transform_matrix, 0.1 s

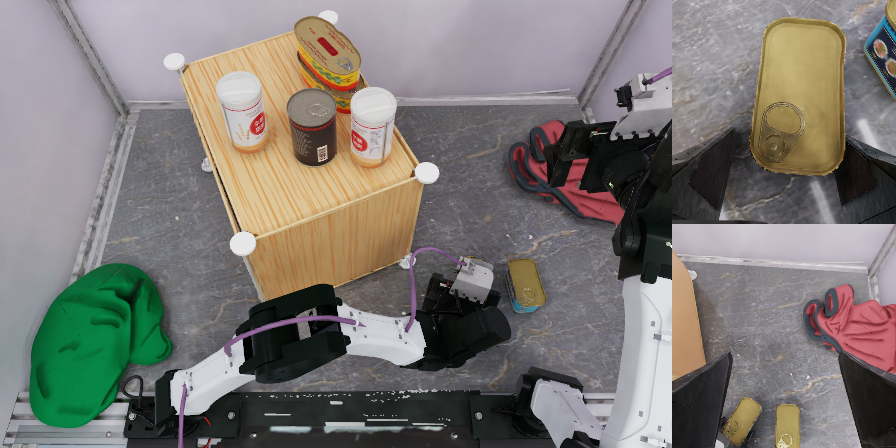R 308 -330 374, 96 11 -27, 11 -99 -1, 84. L 223 -207 19, 85 -30 -44, -34 -94 0, 73. Camera -156 1 961, 50 3 -86, 1 -100 -3
right matrix: 0.274 0.109 0.955 0.308 0.020 -0.994 0.107 -0.330 0.961 -0.010 -0.275 0.374; gripper: 0.084
left matrix: 0.412 -0.336 0.847 0.223 -0.146 -0.942 -0.303 -0.207 0.899 0.001 -0.437 0.019; gripper: 0.073

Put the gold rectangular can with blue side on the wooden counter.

right matrix: 0.274 0.109 0.956 0.308 0.020 -0.994 0.107 -0.330 0.962 -0.010 -0.275 0.374
left matrix: 0.335 -0.353 0.874 0.213 -0.136 -0.936 -0.326 -0.206 0.932 -0.010 -0.361 0.022; gripper: 0.074
